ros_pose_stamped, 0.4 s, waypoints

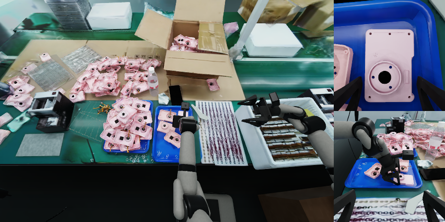R 601 8 220, 0 98 -21, 100 0 0, 84. L 636 256 18, 49 -5 -87, -8 -100 1, 70. Base. Camera 304 336 748, 48 2 -88, 4 -100 0
right_pose: {position: {x: 0.6011, y: 0.0082, z: 0.2197}, orientation: {x: -0.550, y: -0.549, z: -0.445, w: 0.445}}
right_gripper: {position: 0.0843}
left_pose: {position: {x: 0.6362, y: 0.2556, z: 0.0183}, orientation: {x: 0.966, y: -0.040, z: 0.256, w: 0.015}}
left_gripper: {position: 0.0701}
base: {forward: 0.0000, left: 0.0000, turn_left: 0.000}

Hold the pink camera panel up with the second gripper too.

right_pose: {position: {x: 0.6011, y: 0.0082, z: 0.2196}, orientation: {x: -0.550, y: -0.549, z: -0.445, w: 0.444}}
right_gripper: {position: 0.0852}
left_pose: {position: {x: 0.6287, y: 0.2486, z: 0.0820}, orientation: {x: 0.966, y: -0.046, z: 0.255, w: 0.022}}
left_gripper: {position: 0.0709}
base: {forward: 0.0000, left: 0.0000, turn_left: 0.001}
